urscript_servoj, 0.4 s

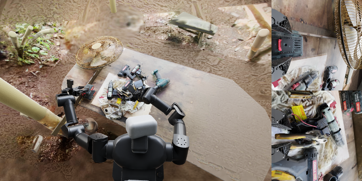R joints -58 -13 61 -86 -57 61 -6, 533 126 41, 38 54 -75, 82 -57 0, 32. L joints -35 48 3 -62 11 45 -61, 590 526 88, 68 -40 -62, -37 -91 19, 58. Camera -103 11 1341, 48 2 -88, 3 -100 -1
servoj([-1.0189, -0.2313, 1.0567, -1.4981, -0.9924, 1.0669, -0.0974]) # right
rq_move(166) # right
servoj([-0.6071, 0.8437, 0.0503, -1.0817, 0.2005, 0.7810, -1.0686]) # left
rq_move(95) # left

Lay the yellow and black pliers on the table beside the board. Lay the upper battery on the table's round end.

servoj([-1.0072, -0.2351, 1.0713, -1.4884, -0.9761, 1.0427, -0.0869]) # right
rq_move(253) # right
servoj([-0.5961, 0.8336, 0.0534, -1.0751, 0.2004, 0.7748, -1.0544]) # left
rq_move(180) # left
